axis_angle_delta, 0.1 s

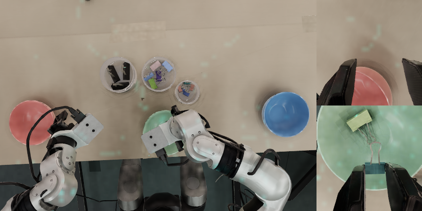R 257 -37 91, -19 13 -97, 91 40 -12, 18. L 295 227 111, 47 15 -87, -74 -48 -48, 44. Camera 338 -4 722, -2 1 -100, -3 -100 -1

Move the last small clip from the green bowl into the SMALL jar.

right position: 0.7 -0.4 0.1; rotation: -0.39 -0.82 0.42 2.1; gripper: 0.0
left position: 0.0 0.0 0.0; rotation: 0.24 -0.69 -0.68 0.1; gripper: 4.5
